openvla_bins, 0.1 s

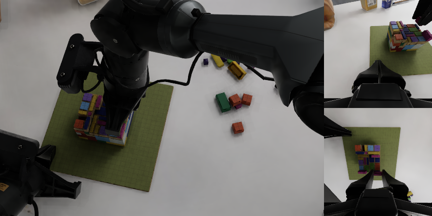R -56 -12 687, -6 39 92, 22 -89 40, 22. L -184 73 709, 23 -38 90, 96 26 -14, 0. Camera 688, -2 -40 -92

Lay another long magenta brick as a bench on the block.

128 128 128 128 128 128 31 128 128 128 128 128 128 0
